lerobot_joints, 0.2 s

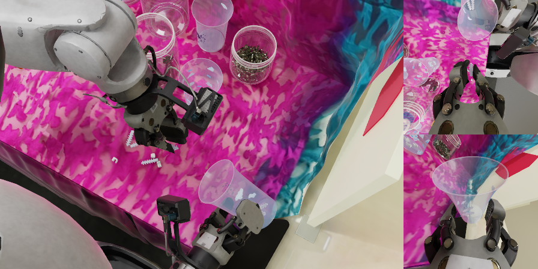R joints -106 -56 41 -108 -146 50 45, 300 -176 115, 99 -11 -12, 3 -61 79, 70. L joints 20 -59 -12 -103 15 -19 -65, 319 -19 187, -13 -47 -87, -98 -6 17, 7. Camera 136 -182 946, 28 15 -95, 48 -88 0
{"right_j1.pos": -105.9, "right_j2.pos": -55.6, "right_j3.pos": 41.0, "right_j4.pos": -108.1, "right_j5.pos": -145.7, "right_j6.pos": 50.4, "right_j7.pos": 45.3, "right_grip.pos": 58, "left_j1.pos": 20.1, "left_j2.pos": -58.5, "left_j3.pos": -11.9, "left_j4.pos": -102.9, "left_j5.pos": 14.5, "left_j6.pos": -18.7, "left_j7.pos": -65.4, "left_grip.pos": 6}

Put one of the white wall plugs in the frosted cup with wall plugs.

{"right_j1.pos": -105.9, "right_j2.pos": -55.6, "right_j3.pos": 41.0, "right_j4.pos": -108.1, "right_j5.pos": -145.7, "right_j6.pos": 50.4, "right_j7.pos": 45.3, "right_grip.pos": 24, "left_j1.pos": 24.1, "left_j2.pos": -62.1, "left_j3.pos": -12.9, "left_j4.pos": -103.3, "left_j5.pos": 14.9, "left_j6.pos": -13.4, "left_j7.pos": -59.6, "left_grip.pos": 0}
